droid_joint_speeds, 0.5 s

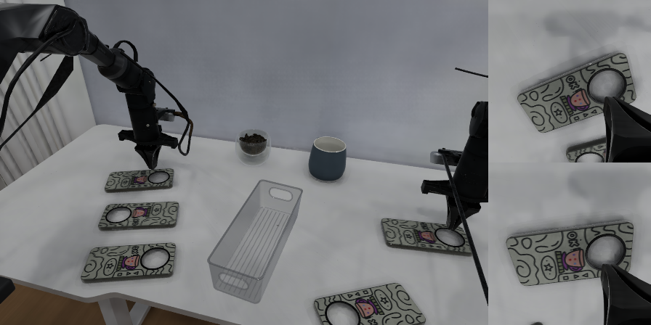R joints -8 141 -93 1 44 -6, 438 -357 55, 0 1 -100, -3 -100 -1, 0. L joints 2 146 -104 1 47 1, 483 308 56, 6 1 -100, -2 -100 -1, 0. Camera -158 -91 516, 82 21 -54, 25 -97 0

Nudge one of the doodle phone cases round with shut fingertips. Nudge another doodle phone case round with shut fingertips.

[0.00, 0.00, 0.00, 0.00, 0.00, 0.00, 1.00, 0.00, 0.00, 0.00, 0.00, 0.00, 0.00, 1.00]
